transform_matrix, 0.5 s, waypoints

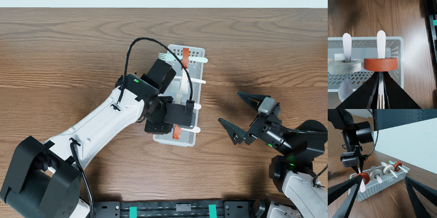R 270 -157 193, 62 78 -5, 78 -62 -3, 92. L 250 4 108, -8 -40 -91, -99 16 1, 9. Camera 54 25 792, 34 0 -94, 0 -100 0
right matrix: 0.051 0.784 0.619 0.270 0.021 -0.620 0.784 -0.157 0.998 -0.027 -0.048 0.193; gripper: 0.092
left matrix: -0.144 -0.987 -0.077 0.250 -0.902 0.163 -0.400 0.004 0.407 0.012 -0.913 0.108; gripper: 0.009

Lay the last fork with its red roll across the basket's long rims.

right matrix: 0.052 0.782 0.621 0.270 0.023 -0.622 0.783 -0.158 0.998 -0.027 -0.051 0.193
left matrix: -0.135 -0.988 -0.078 0.250 -0.904 0.155 -0.399 0.004 0.407 0.017 -0.913 0.110; gripper: 0.042
